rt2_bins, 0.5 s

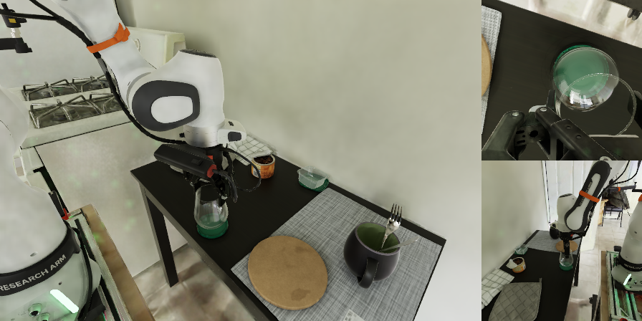R 341 -30 109, 0 0 -100, -31 95 0, 75. Camera 94 -430 518, 56 63 -53, 75 -66 1

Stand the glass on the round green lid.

0 128 128 122 128 128 127 138
